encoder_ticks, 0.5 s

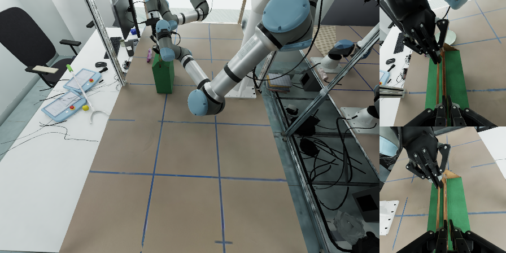R joints 59 -35 72 -74 155 -25, 632 -72 310, -19 50 -84, 97 -2 -23, 9. L joints -52 -138 -88 -116 -128 21, 609 39 311, 18 -51 -84, -97 3 -23, 8. Camera 388 1115 996, 1 -56 -83, -100 -3 1
2725,1645,2869,1206,3816,1765,9,1460,477,1042,728,589,2291,8

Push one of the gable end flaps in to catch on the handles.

2768,1602,2923,1236,3843,1780,14,1429,496,976,784,559,2303,9
